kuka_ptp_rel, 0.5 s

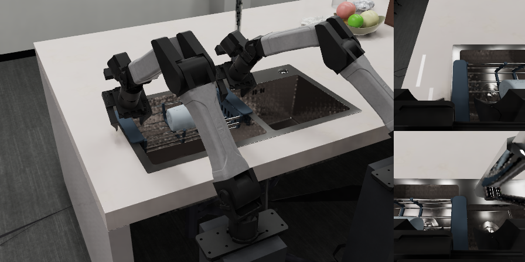R joints 24 144 120 -30 15 19, 551 -39 17, 62 -1 -78, 0 -100 1, 74. L joints 11 130 95 -17 7 9, 532 334 18, 62 -1 -79, -1 -100 0, 74. Camera -549 622 723, 75 -36 -55, -43 -90 0

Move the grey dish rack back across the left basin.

R: PTP_REL {A1 0.36, A2 -3.70, A3 0.47, A4 -4.25, A5 0.14, A6 0.34}
L: PTP_REL {A1 0.21, A2 -4.53, A3 0.88, A4 -5.53, A5 0.15, A6 0.29}
